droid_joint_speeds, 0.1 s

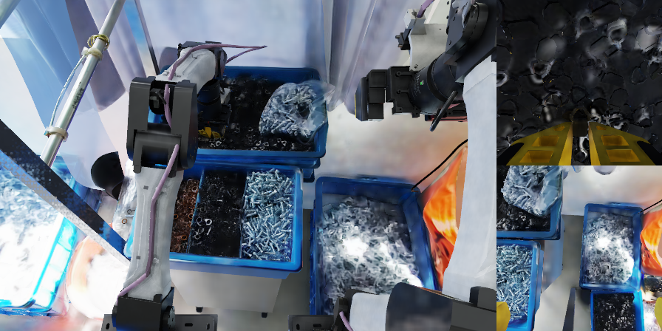R joints -13 76 98 -83 -5 -12, 272 -219 324, 48 -2 -88, 0 -100 2, 94. L joints -8 144 122 -68 0 2, 476 102 7, -1 0 -100, -17 -98 0, 11. Camera -87 9 710, 55 0 -83, 0 -100 0

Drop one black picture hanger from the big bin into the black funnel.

[0.00, 0.00, 0.00, 0.00, 0.00, 0.00, 0.00, 0.00, 0.01, -0.01, 0.01, 0.00, 0.00, 0.93]
